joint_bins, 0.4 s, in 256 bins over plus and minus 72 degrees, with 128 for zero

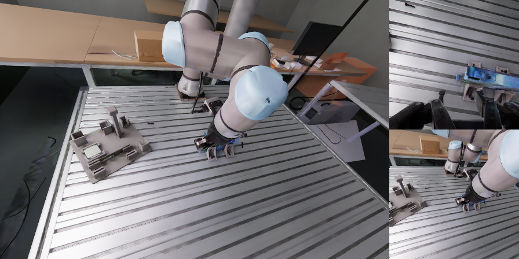R joints 65 -75 105 -102 -94 -35, 465 -85 110, -33 7 -94, -18 98 13, 50. Camera 721 -290 508, -61 32 -73, 29 94 17

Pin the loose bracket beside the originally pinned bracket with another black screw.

98 112 145 115 137 48 62
